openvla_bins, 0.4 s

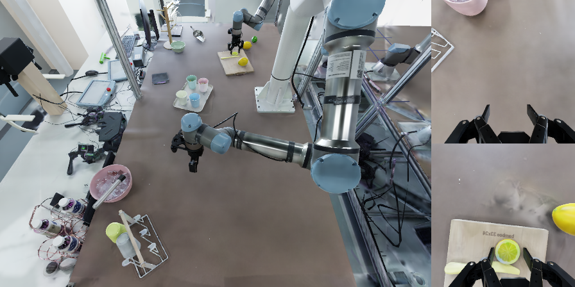R 173 -808 1794, 1 57 82, 95 -26 18, 70. L -90 99 992, 0 58 81, 20 -80 57, 87. Camera 1028, 0 -58 -82

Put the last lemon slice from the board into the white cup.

128 128 128 126 127 128 87 128 128 128 128 128 128 255
